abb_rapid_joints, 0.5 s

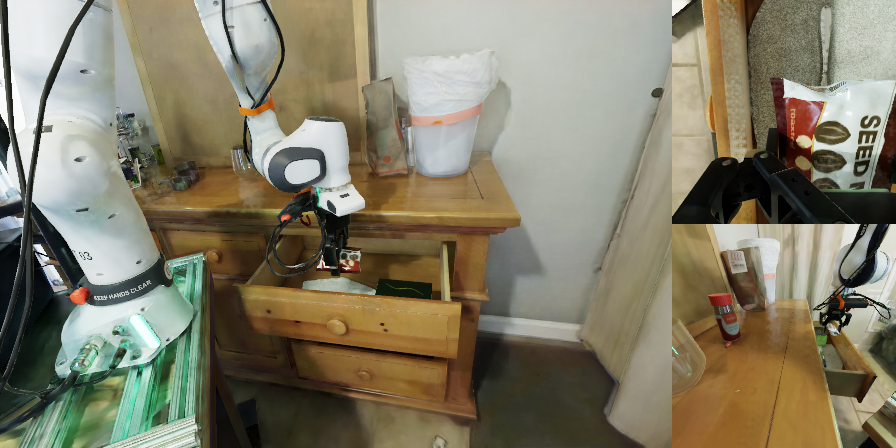R joints 12 18 -3 -153 2 171 42, 398 62 -88, 0 1 -100, 57 82 1, 67. Camera 215 -570 368, 25 85 -46, 94 -33 -10
MoveAbsJ [11.7,18.1,-2.7,-153.1,2.1,170.9,42.4], vmax, fine, tool0;
g_MoveTo 67.3;

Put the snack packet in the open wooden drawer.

MoveAbsJ [12.5,43.7,-0.8,-138.7,4.1,182.5,42.8], vmax, fine, tool0;
g_MoveTo 67.0;
